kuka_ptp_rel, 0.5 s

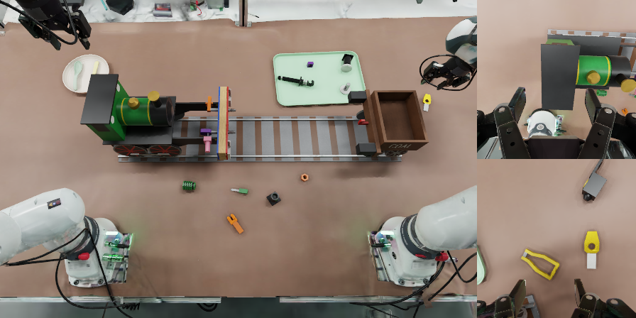R joints 3 13 -24 -126 23 140 -19, 539 -694 141, 10 11 -99, -28 -95 -14, 58. L joints 24 -23 -28 -114 -10 95 -3, 445 457 457, -1 1 -100, 3 -100 -1, 70. Camera -92 21 1039, 35 1 -94, 0 -100 -1

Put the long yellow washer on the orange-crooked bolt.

R: PTP_REL {A1 -4.22, A2 10.76, A3 3.61, A4 3.29, A5 0.77, A6 9.10, A7 -0.36}
R: GRIP(58.3)
L: GRIP(69.7)
